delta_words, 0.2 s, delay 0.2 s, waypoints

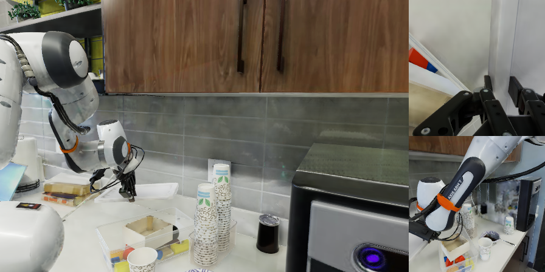R -289 378 973, 12 93 36, -2 -36 93, 27. Camera 561, 0 12 99, 100 -2 0

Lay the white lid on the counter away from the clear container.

R left 39 down 16 away 65 cw 18 tipright 6 close 27
